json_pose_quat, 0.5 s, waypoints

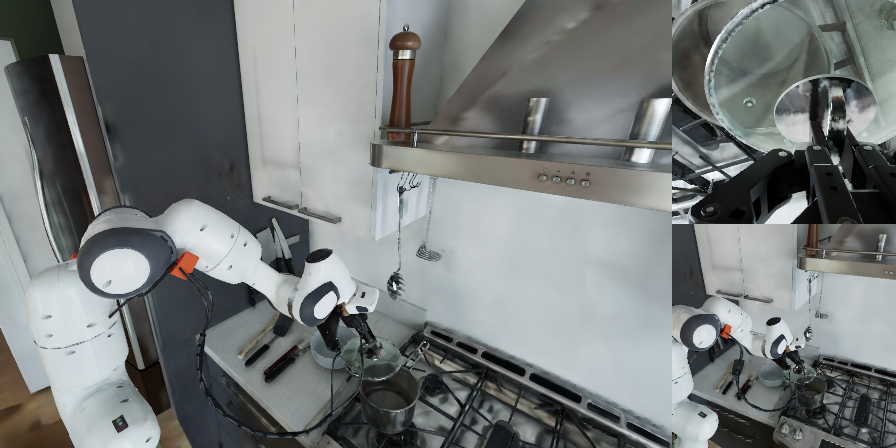R 594 -131 238, 40 -19 -90, 39 92 -2, 14. Camera 23 -592 889, 64 68 -36, 73 -68 0
{"arm": {"position": [0.594, -0.131, 0.238], "rotation": [0.222, 0.191, 0.955, -0.053], "gripper": 0.014}}

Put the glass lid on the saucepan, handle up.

{"arm": {"position": [0.592, -0.184, 0.248], "rotation": [0.235, 0.193, 0.951, -0.051], "gripper": 0.000}}
